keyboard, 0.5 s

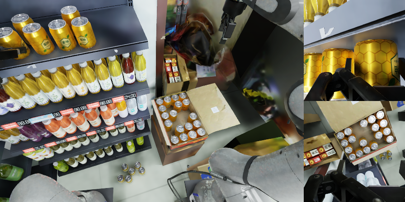R 309 448 633, 0 100 0, -19 -1 -98, 89. L -481 376 477, 34 50 79, -91 -1 40, 76. Camera 410, 0 84 55, 100 0 0

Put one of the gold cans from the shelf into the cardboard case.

R> a2 f1 s2 q1 L> r6 x50
